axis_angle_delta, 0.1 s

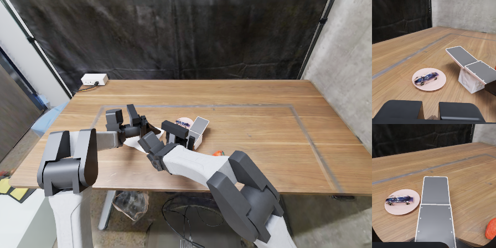R 464 36 56, 82 -47 -32, -49 -87 2, 59. L 547 163 38, 44 -87 -20, -89 -45 3, 0. Camera 37 18 637, 68 2 -73, 2 -100 -2

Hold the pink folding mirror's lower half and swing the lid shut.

right position: -0.1 -0.2 2.0; rotation: -0.01 -0.09 1.00 0.9; gripper: 5.0
left position: 0.0 0.0 0.0; rotation: 0.67 -0.65 -0.35 0.1
